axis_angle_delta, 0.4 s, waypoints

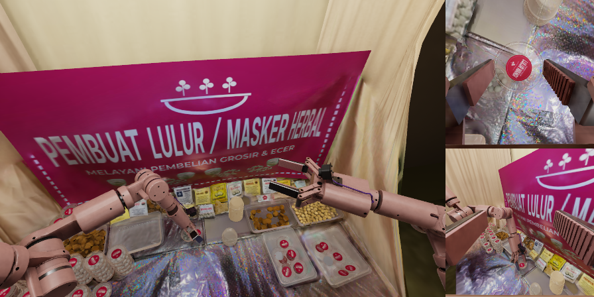R 406 -117 476, 41 91 -3, 91 -41 -8, 80. L 477 103 73, 1 -38 -93, -85 -49 19, 62. Base. Camera 57 1 833, 77 0 -63, 1 -100 0

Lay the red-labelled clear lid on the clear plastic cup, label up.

right position: 0.0 0.0 0.0; rotation: 0.64 0.69 -0.35 0.1; gripper: 8.1
left position: 2.0 4.1 -2.2; rotation: 0.64 -0.54 -0.55 13.5; gripper: 5.9
base: 0.0 0.0 0.0
